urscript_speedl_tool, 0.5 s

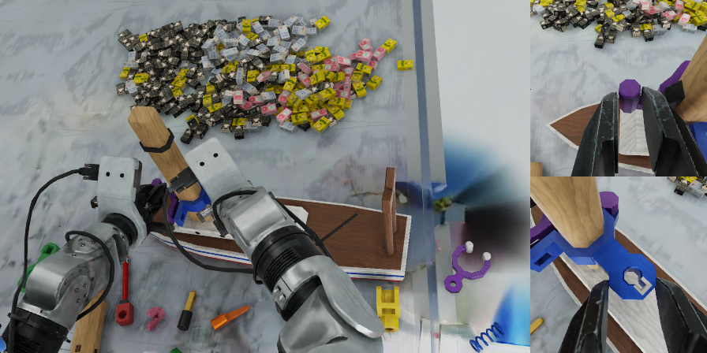R -186 614 396, -38 70 60, 85 1 53, 30. L -290 603 423, 16 49 86, 98 5 -21, 14. Camera 717, -17 81 56, 98 21 0

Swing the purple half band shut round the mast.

speedl(in_tool([0.000, 0.000, 0.000, 0.00, 0.00, 0.00]), a=5) # right
rq_move(255) # right
speedl(in_tool([-0.003, 0.014, -0.011, 0.25, 0.02, -0.12]), a=5) # left
rq_move(255) # left
